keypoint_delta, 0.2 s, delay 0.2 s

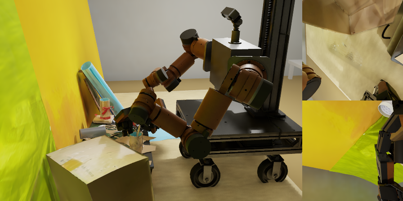R -67 709 1604, -83 -20 -53, -54 3 84, 0, tips -100 -87 134, -86 -94 125, -43 -76 99, -37 -90 42, -19 -109 36. L -41 727 1492, 54 81 -26, -79 58 19, 151, tips -95 46 167, -181 205 115, -158 229 110, -37 91 42, -19 109 34. Camera 911, 0 34 94, 100 0 0

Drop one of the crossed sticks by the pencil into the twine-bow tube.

R500506499500500500500500500t500500500i500500500m500500500r500500500l500500500 L500500500504497499497503501t501501500i500500500m500500499l500500500
